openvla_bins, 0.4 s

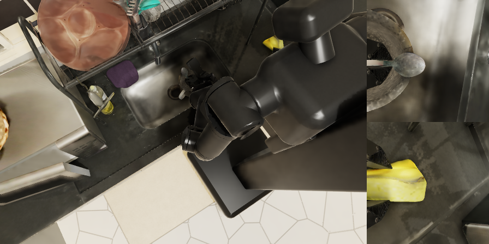R 490 -373 1322, -27 -39 88, 96 -13 24, 49. L 27 -225 1362, -41 -21 89, 73 -67 17, 10. Camera 1216, 0 -25 -97

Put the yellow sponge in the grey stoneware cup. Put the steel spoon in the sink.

127 128 120 128 128 128 16 128 124 111 128 128 128 0
